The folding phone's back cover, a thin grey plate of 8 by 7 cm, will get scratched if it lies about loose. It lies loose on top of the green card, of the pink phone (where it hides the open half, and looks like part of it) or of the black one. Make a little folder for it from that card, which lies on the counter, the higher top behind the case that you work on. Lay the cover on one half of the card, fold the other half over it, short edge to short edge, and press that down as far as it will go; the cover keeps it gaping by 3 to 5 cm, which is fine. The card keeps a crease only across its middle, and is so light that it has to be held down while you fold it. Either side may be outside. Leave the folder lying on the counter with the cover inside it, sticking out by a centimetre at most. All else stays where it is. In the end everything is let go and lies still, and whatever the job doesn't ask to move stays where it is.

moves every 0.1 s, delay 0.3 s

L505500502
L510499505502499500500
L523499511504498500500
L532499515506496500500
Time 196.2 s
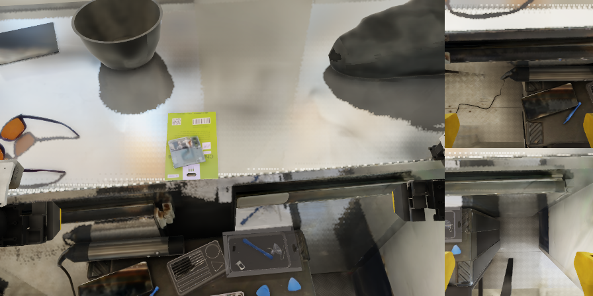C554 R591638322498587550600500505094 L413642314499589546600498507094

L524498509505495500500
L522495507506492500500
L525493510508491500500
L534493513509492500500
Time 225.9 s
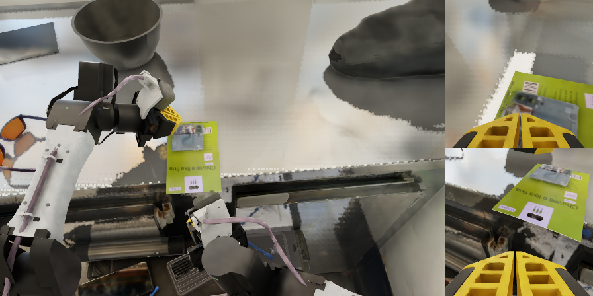C554 R488652322454533583587498549000 L478646375584544532534503406000

L500497499
L500497499
L500497499
L500497499
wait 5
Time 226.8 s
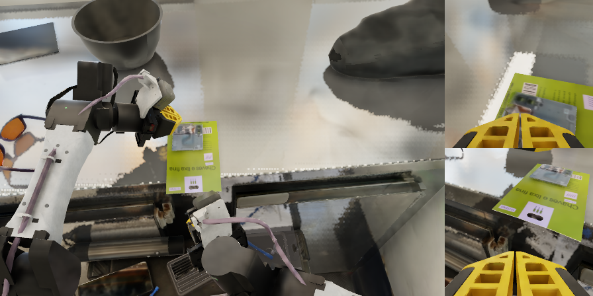C554 R488652322454533583587498549000 L478645375584544532534503406000

R498504502499500501490 L500505501499499501490
R497509505 L500508502
R495519509 L500512503498500501500
R494528513 L501516503496500501500
R495535517498499497500 L501520504495500501500
R498539520498499495500 L501523505495500501500
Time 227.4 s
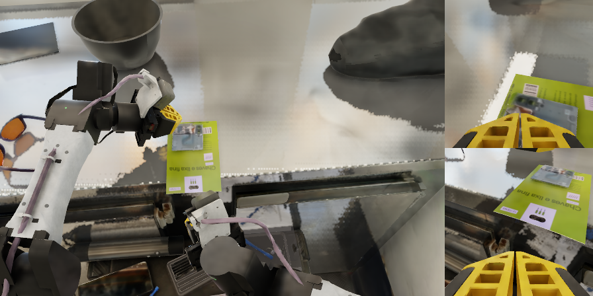C554 R487652322454532583587499549000 L478644375584543532534504406000

R500533524498500495500 L501527506494500501500
R499525525498499495500 L502531506493500501500
R498516527498499496500 L502534507493500501500
R495504528 L502538508492500501500
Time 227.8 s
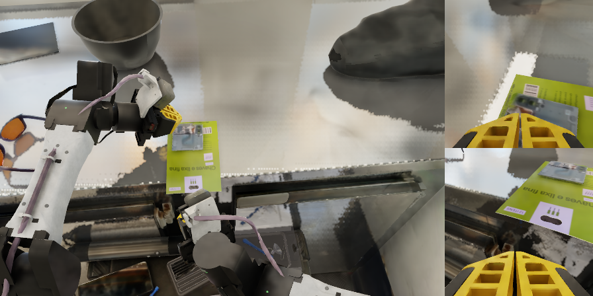C554 R483658327453530583587501549000 L478644375584543533534504406000

R494489524 L503542508491500501500
R496483518 L503545509490500501500
R499478513 L503544508490500501500
R501476511 L503541507490500501500
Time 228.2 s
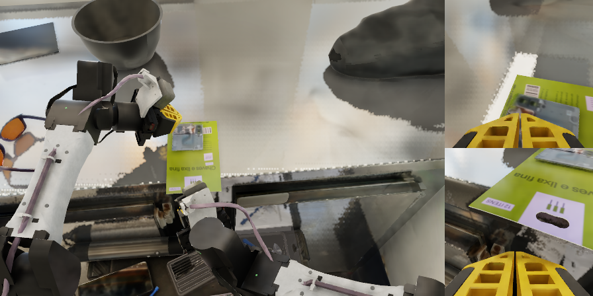C554 R482663335454533583587499549000 L478644375584543533534505406000

R502478511 L503538506491500501500
R503479512 L503536506491500501500
R504481514 L502536508491500501500
R504484515 L502536511491500501500
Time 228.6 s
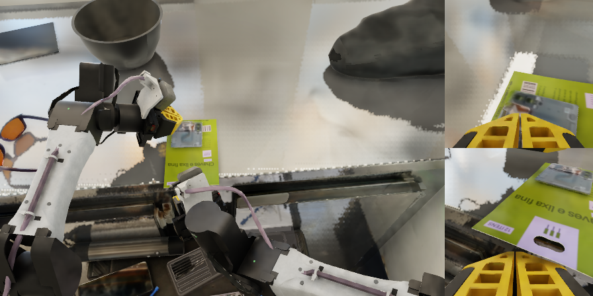C554 R480658338454533582587499550000 L478646376584543532534504406000

R504489512 L501530509493500501500
R503493511 L501517508496500501500
R503496511 L501509507
R503495512 L502510508
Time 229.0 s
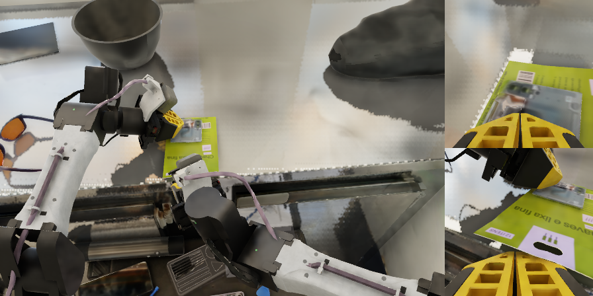C554 R480651341453532582587500549000 L478652377584545530534499406000

R503495511 L501514507
R503495511 L501517507497500501500
R503495511 L501516508497500501500
R504495512 L501515509
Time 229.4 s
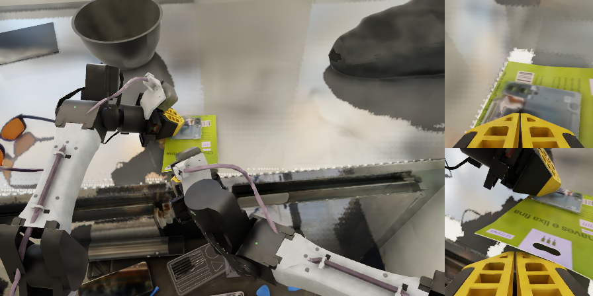C554 R480648342453532582587500550000 L478651379584545530534500406000

R504496510 L501515508497500501500
R504499508 L500515506497500501500
R504501506 L500515504497500501500
R504502506 L500515504
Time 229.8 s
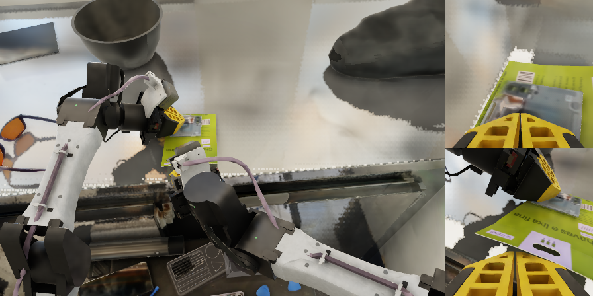C554 R480646344453532582587500550000 L478652380584545530534499406000

R504502506 L501515503497500501500
R504502506 L500515503
R503500505 L500514503
R502499503 L500510502
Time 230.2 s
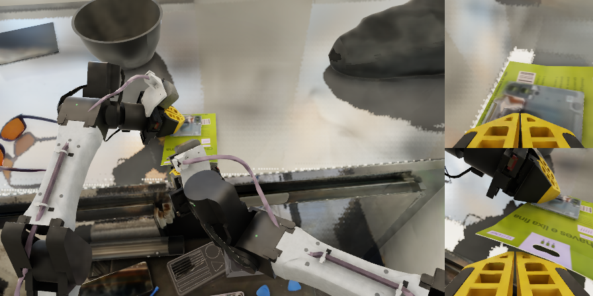C554 R480646344453532582587500550000 L478652381584545530534499406000

R501498502 L500507501
L500506501
L500506501
L500506501
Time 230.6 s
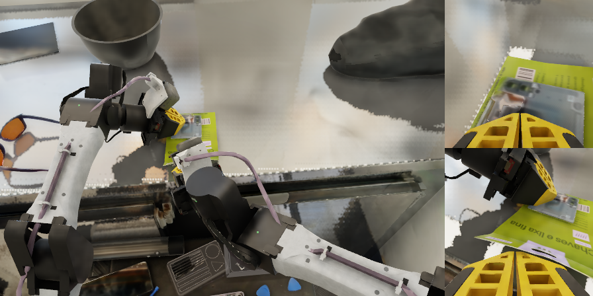C554 R480647346453533582587499550000 L478654381584546529534498406000

L500505501
L500504501
L500503501
L500503500
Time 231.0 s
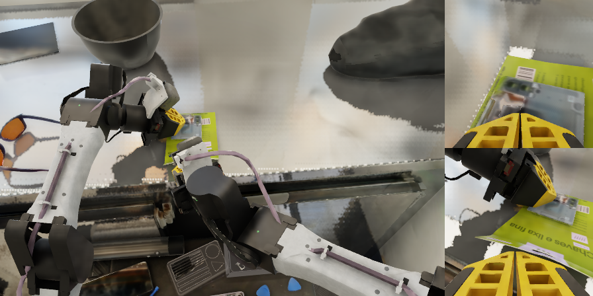C554 R481646346453533582587499550000 L479654381584546529534498406000

L499503500
L499503500
L500503500
L500503500
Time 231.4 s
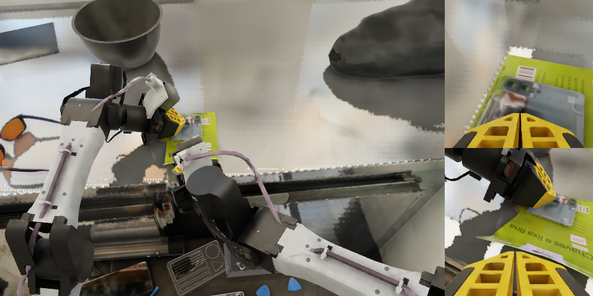C554 R481646346453533582587499550000 L479655381584546529534498406000

L499503500
L499503500
L500503500
L500503500
L499502500
L499502500
hold
R500497503 L499504500
R500495506 L499506501
R499492510 L499506500
R498494512 L500506500
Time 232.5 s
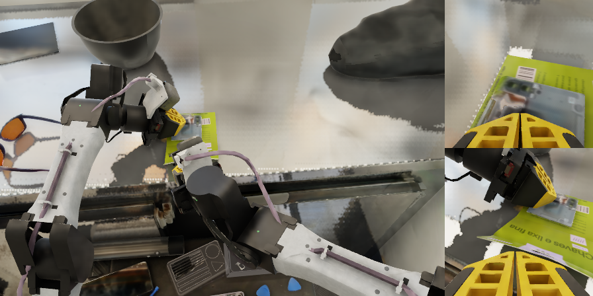C554 R481646346453534582587499550000 L479655381584546529534498406000

R497495514 L499505500
R496496514 L499506501
R496496515 L499505501
R496497515 L499505501
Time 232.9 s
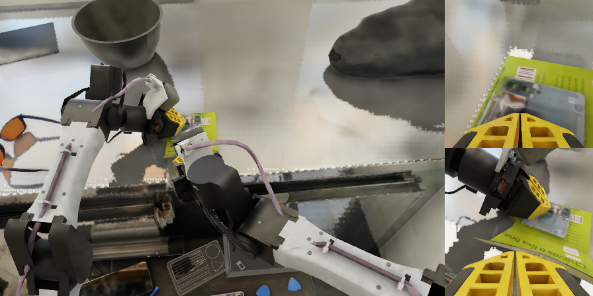C554 R481642349454533583587500549000 L479655381584545529533498406000

R497500510 L499505501
R497503509 L499505501
R496504509 L499505501
R496504510 L499505501
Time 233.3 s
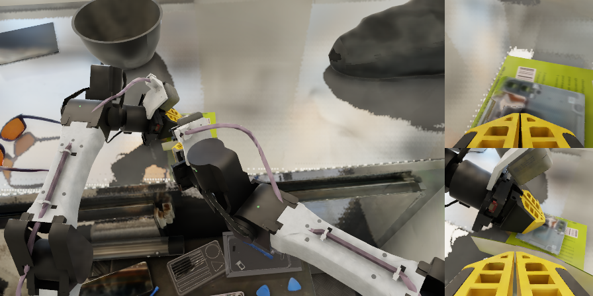C554 R481639354454532583587500549000 L479655381584545529533499406000

R497505508 L499505501
R497506507 L499505501
R497506508 L499505502
R497506509 L499505501
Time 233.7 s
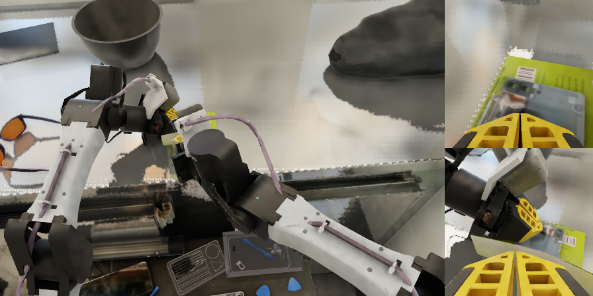C554 R480638357454532583587500549000 L479655381584545529533499406000

R497507506 L499505501
R497508503 L499505501
R497508501 L498505501
R497508501 L499505501
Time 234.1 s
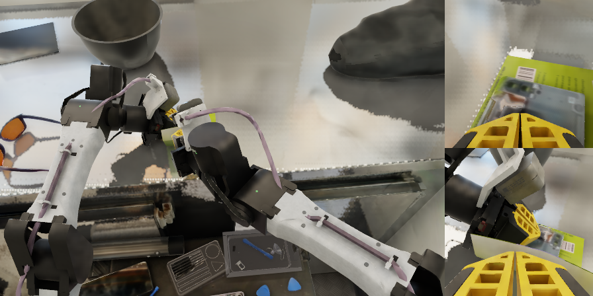C554 R480637360454532583587500549000 L479655381584545529533499406000

R498508500 L499505501
R499506500 L499504502
R500503500 L499504502
R500502500 L499504502
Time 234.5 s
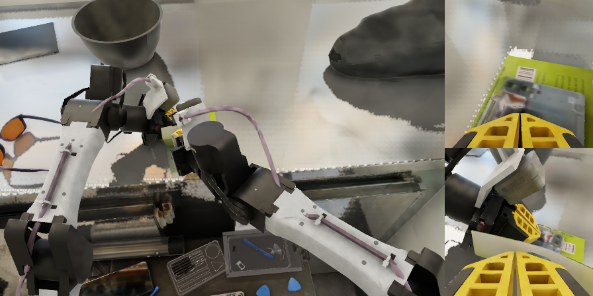C554 R480638360454533582587499549000 L479655381584545529533499406000

R500503500 L499504502
R500502500 L499504502
R500502500 L499504502
R500502500 L499504502
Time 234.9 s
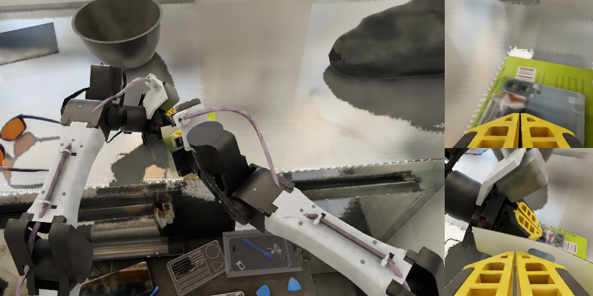C554 R480638360453533582587499550000 L479655381584545529533499406000

R500502500 L499504501
L499504501
L499504501
L499504501
L499504501
L499504501
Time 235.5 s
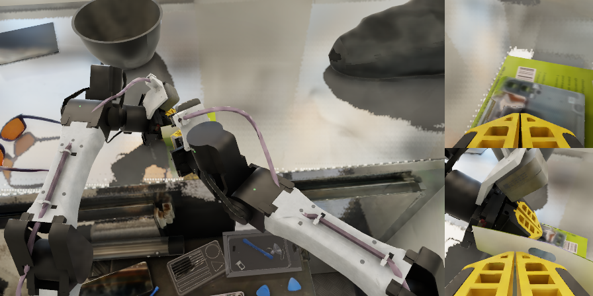C554 R480638360453533582587499550000 L479655381584545529533499406000

L499504501
R500502497 L499500501
R501503495 L499497500
R501505493 L500493499501499500500
R501504491 L500489498503500500500
R501498492 L500486496
R502491495502501502500 L499482495504500500500
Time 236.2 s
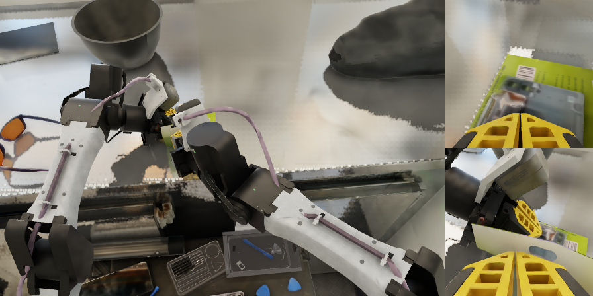C554 R480639360453533582587499550000 L478655381584546529534498406000

R502488495502501503500 L499478496505500499500
R502487495502501503500 L500475495506500499500
R502487495502501503500 L500476494505500499500
R502488495502501503500 L501476494505500499500
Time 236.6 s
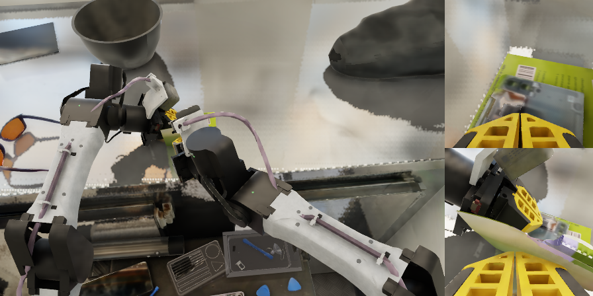C554 R480643360454536581587498550000 L478655381584546529534498406000

R502488495502501503500 L498477494505501499500
R501488495 L495478494505501499500
R500489496 L493477494506501499500
R500493497 L491478494506501499500
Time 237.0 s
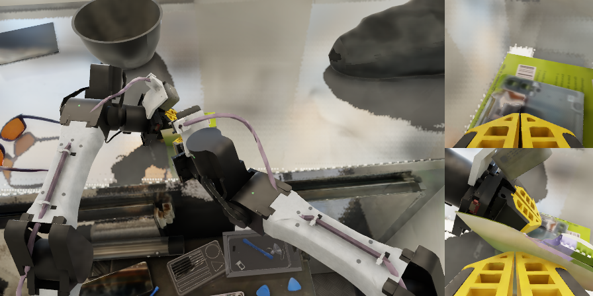C554 R480643360455536582587498549000 L478655381583547529534498406000

R500498499 L489478494505501499500
L487479494505501499500
L486479495506501499500
R499502500 L489479497506501499500
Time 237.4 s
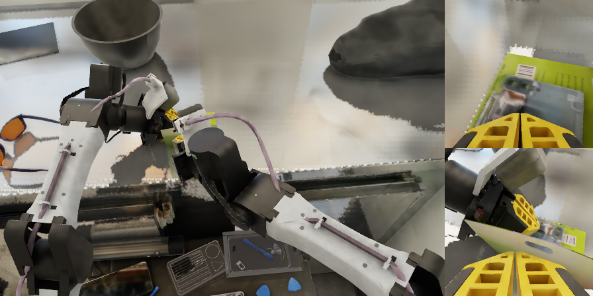C554 R481640359454533582587499549000 L478655381583547529534498406000

R499502500 L491479497506500499500
L493479498506500499500
L494480498506500499500
L495480497506501499500
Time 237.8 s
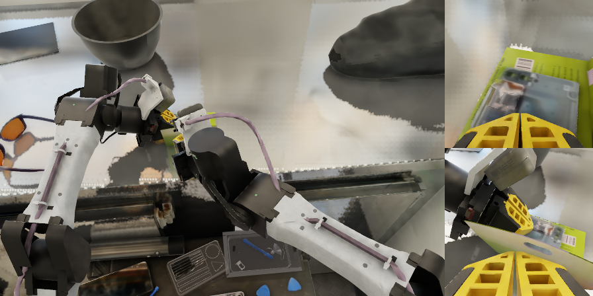C554 R481640359454533583587499549000 L476655380583547528534497406000

L495480497506501499500
L495480498506500499500
L496480498505500499500
L499482496504501499500
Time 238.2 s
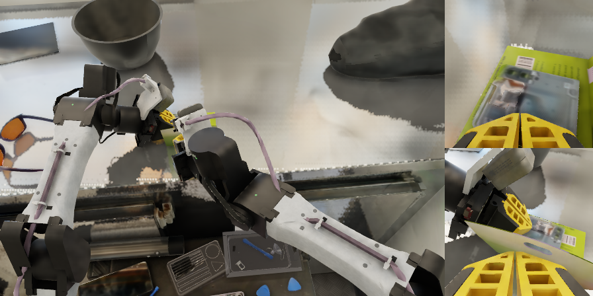C554 R481640359454533583587499549000 L475655380583548529534498406000

L503482495504502498500
L505482496504502498500
L505483496504502498500
L505483496504502498500
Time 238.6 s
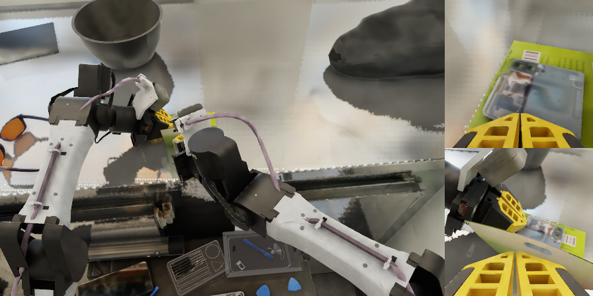C554 R481640359454533583587499549000 L473655381582548530535499406000

L505485497503502498500
L505489497503502498500
L504495498
L503501498
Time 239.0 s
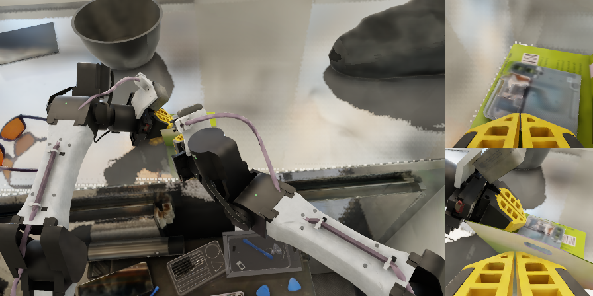C554 R481640359454533583587499549000 L473653380582548531535501406000

L502506499
L501507500
L501506500
L500504501
